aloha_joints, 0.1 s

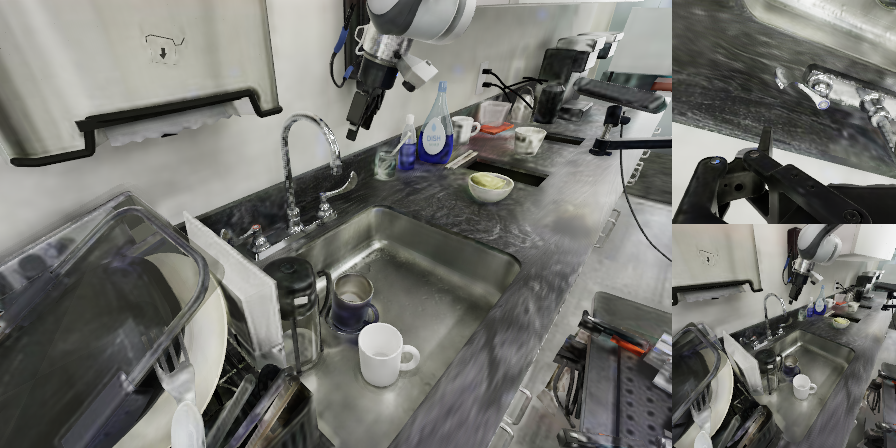R joints 4 23 -15 -97 19 135 -34, 724 -99 220, 30 9 -95, -21 98 2, 88. Camera 324 509 446, 52 -67 -54, -80 -59 -4
[0.067, 0.394, -0.265, -1.695, 0.333, 2.352, -0.600, 1.00]

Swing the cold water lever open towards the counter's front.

[0.072, 0.490, -0.260, -1.600, 0.363, 2.379, -0.626, 1.00]
